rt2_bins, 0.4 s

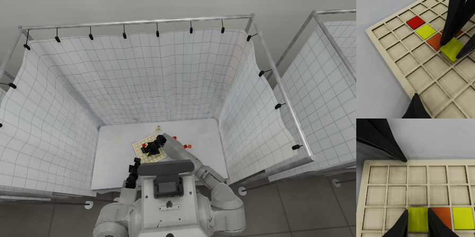R 412 174 28, -25 60 -76, 92 39 1, 22. L 358 239 19, 78 -13 -62, -24 -96 -11, 0. Camera 37 -30 1355, 44 -3 -90, -7 -100 0

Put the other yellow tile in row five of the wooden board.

0 134 124 128 129 127 128 211 128 128 128 128 128 128 255
